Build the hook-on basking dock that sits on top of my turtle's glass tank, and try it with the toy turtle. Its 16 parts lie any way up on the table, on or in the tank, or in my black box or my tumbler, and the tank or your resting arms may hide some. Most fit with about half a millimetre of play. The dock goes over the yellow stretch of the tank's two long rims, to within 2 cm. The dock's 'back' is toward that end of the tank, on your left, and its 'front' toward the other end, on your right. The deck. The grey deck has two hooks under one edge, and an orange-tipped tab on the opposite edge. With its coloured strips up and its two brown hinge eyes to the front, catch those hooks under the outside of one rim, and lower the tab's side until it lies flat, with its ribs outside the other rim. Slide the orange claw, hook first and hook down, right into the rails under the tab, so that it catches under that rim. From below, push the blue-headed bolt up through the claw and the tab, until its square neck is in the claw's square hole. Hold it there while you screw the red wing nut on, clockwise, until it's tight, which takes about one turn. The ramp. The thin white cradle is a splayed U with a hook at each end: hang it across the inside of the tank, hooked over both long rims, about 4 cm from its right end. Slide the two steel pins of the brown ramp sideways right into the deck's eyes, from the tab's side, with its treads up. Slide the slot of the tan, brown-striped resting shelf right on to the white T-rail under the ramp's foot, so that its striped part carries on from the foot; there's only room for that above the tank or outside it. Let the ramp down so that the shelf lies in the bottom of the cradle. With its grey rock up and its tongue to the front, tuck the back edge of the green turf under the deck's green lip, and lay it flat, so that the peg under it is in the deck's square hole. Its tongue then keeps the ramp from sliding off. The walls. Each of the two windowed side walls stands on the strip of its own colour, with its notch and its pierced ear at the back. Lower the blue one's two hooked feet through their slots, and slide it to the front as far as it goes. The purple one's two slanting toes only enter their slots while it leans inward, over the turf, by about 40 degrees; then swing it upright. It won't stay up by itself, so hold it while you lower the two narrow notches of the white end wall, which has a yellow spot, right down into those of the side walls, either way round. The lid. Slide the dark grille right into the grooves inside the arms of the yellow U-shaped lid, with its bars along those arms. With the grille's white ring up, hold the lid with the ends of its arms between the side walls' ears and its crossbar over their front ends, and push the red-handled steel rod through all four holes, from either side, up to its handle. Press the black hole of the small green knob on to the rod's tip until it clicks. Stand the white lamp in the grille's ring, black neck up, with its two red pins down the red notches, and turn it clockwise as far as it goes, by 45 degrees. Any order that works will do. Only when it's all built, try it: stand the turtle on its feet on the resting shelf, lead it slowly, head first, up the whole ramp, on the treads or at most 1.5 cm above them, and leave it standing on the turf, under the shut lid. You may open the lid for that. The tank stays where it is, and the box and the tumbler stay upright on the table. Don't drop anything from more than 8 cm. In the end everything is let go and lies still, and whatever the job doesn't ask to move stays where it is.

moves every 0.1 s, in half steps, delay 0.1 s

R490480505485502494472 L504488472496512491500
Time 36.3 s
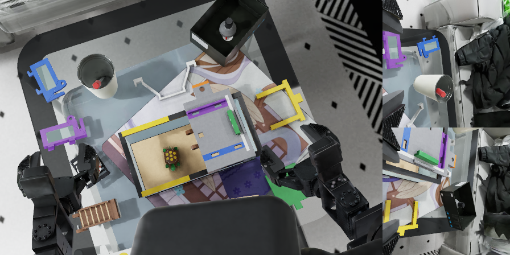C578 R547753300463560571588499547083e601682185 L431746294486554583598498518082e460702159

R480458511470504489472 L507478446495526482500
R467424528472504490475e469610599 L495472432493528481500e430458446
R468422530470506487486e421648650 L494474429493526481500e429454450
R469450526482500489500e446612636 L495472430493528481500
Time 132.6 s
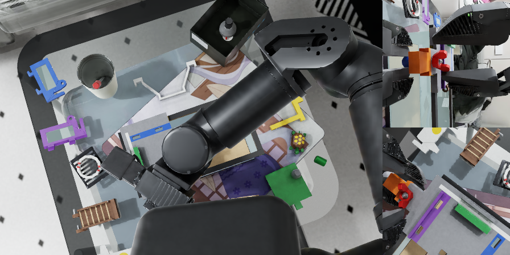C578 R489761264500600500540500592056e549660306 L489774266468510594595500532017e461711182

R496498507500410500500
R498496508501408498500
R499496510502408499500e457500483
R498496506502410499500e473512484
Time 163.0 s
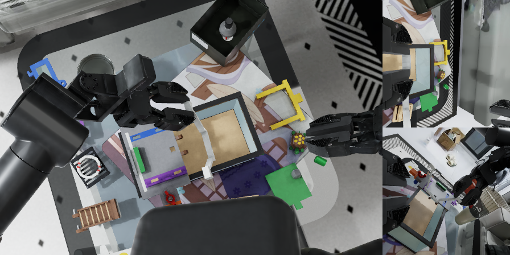C578 R554720291412547500530555578016e641622248 L503736311575566510524486404022e414686234

L549526531502496530490
L548514522502498521490
L546514522502498521490e556500550
L545526532502494530490
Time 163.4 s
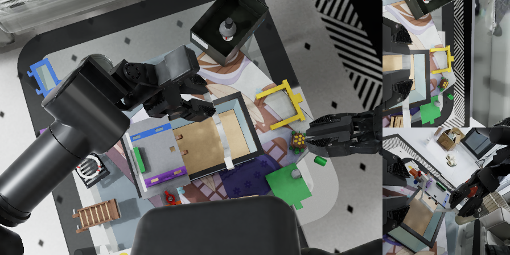C578 R554720291412547500530555578016e641622248 L510741317561578513530493405022e424686244

L550514521503498520490
L533528516502500515490
L520548516501498517490
L521534506500500513490
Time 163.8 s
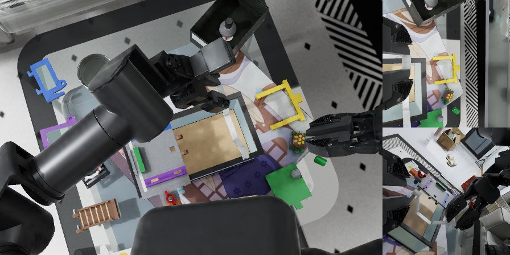C578 R554720291412547500530555578016e641622248 L518746322550585516532499405022e434686252

L509530498
L498536501
L499538498
L499524496
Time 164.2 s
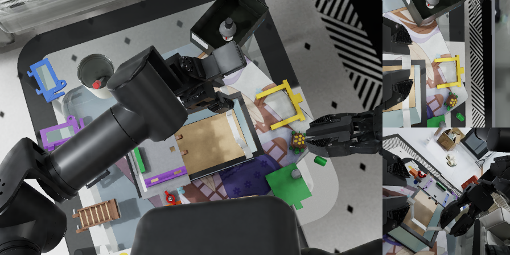C578 R554720291412547500530555578016e641622248 L519752322548586516532499405022e438686253

L501518496
L501520496
L502522494
L501520496e498496501
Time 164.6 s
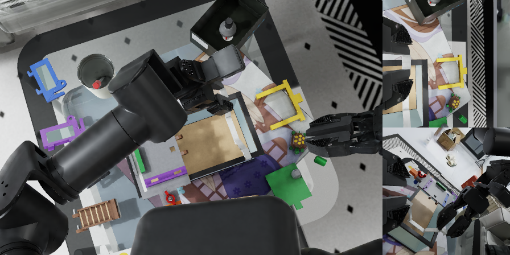C578 R554720291412547500530555578016e641622248 L519755322548586516532499405022e438687252

L501518498e495494503
L497518497
L497516497
L499512496
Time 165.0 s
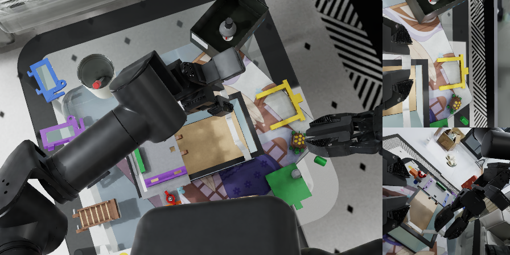C578 R554720291412547500529555578016e641622248 L520758322548586516532499405022e438687252

L499506496
L501504496
L501504498
L501504498
L501504496
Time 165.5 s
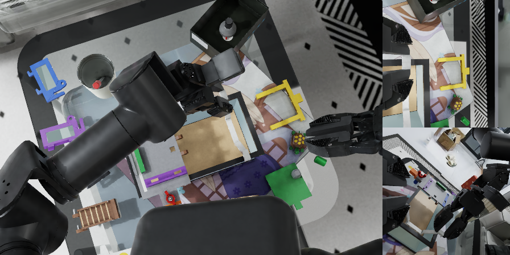C578 R554720291412547500529555578016e641622248 L519758322548586516532499405022e438687252

L501502496
L501502496
L501502496
L501504496
L501504496
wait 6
L500508500
L498514499
L499518498
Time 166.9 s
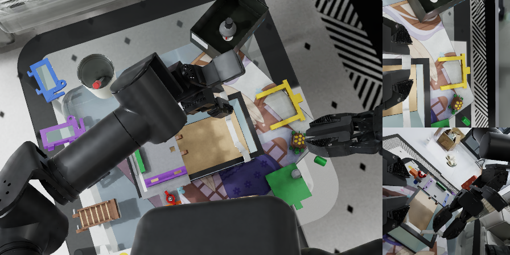C578 R554720291412547500529555578016e641622248 L520760322548586516532499405022e439688252

L498516499
L498514499
L500514500
L500514500
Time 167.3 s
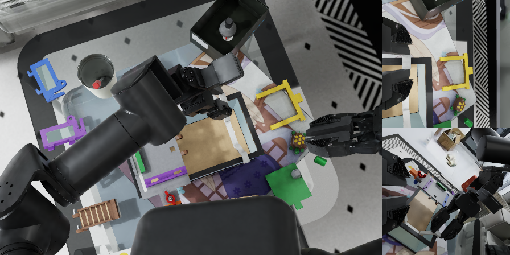C578 R554720291412547500529555578016e641622248 L520763322548587516532500405022e439688251

L500510500
L501504498
hold
hold
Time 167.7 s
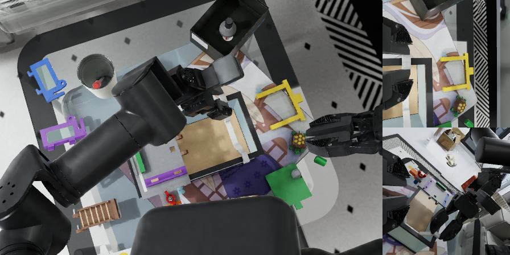C578 R554720291412547500529555578016e641622248 L520764322548586516532500405022e439689251

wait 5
L498502499500498500515
L498502499500498500515
L498502499500500500513
L499496504500500500506
L499496504
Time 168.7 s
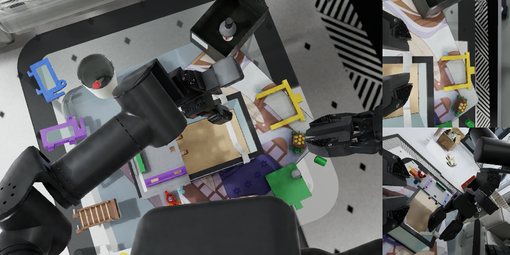C578 R554720291412547500529555578016e641622248 L520765321547587516533499405036e439689251

L500494506
L500494506
L500494506
L501496504
L501496504
L501494504
L501494504
L501496504
L501496504
L501494504
L501494504
L501494504
L501496504
L501496504
L501496504
L501496504
L494484505
L488472505
L477454502
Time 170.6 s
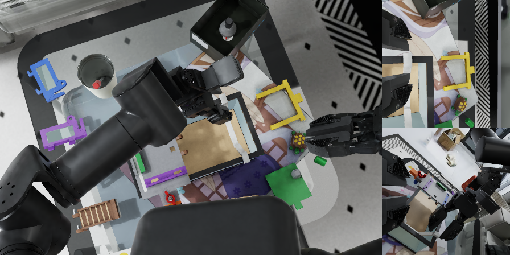C578 R554720291412547500529555578016e641622248 L519762321547587515532499405036e437688251

L468442495
L456460479503500497532
L446486465504500495532
L438504455501498496524
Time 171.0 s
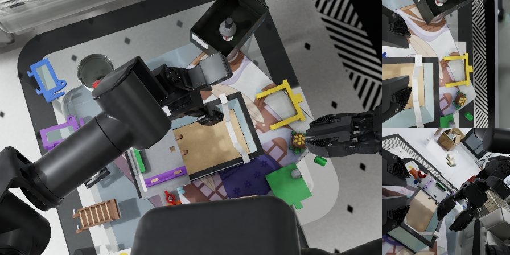C578 R554720291412547500529555578016e641622248 L510755317549586516532500405059e429687248

L464500473501500496509
L466498473
L455496462501500496500
L440502455501500496500
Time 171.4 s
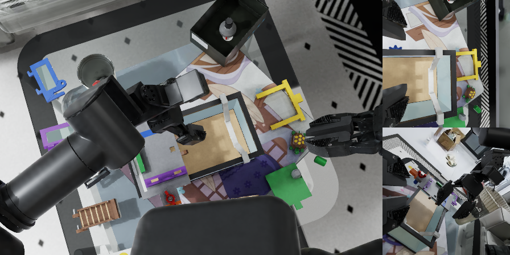C578 R554720291412547500529555578016e641622248 L502755310551585517532499405068e419687239

L462500472
L464500473501500496500
L457496462
L436502454501498498500
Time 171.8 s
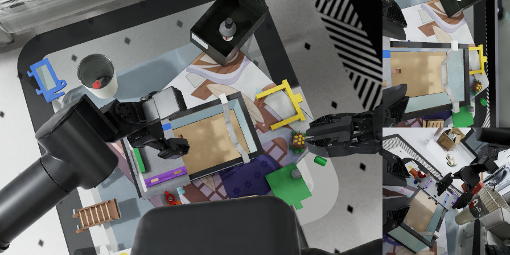C578 R554720291412547500529555578016e641622248 L492755303553583517532500405068e410686229

L464498473
L462500472501500496500
L457496462502502494500
L436504454
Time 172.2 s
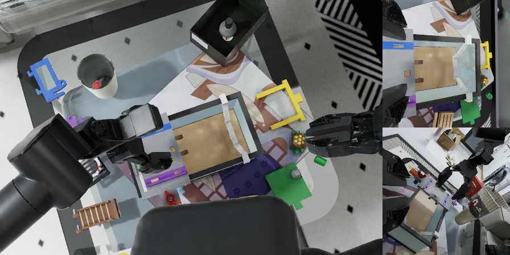C578 R554720291412547500529555578016e641622248 L483755295555582518531499405068e403682220

L465500471
L463500470501500496500
L455496462502500494500
L434504454501498498500
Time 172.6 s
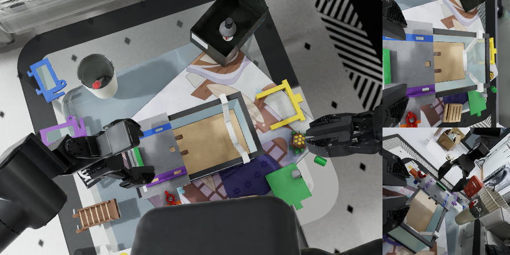C578 R554720291412547500529555578016e641622248 L474756288557580518532499405068e397677210

L464498473
L462502472501500498500
L456502464502502494500
L437510452
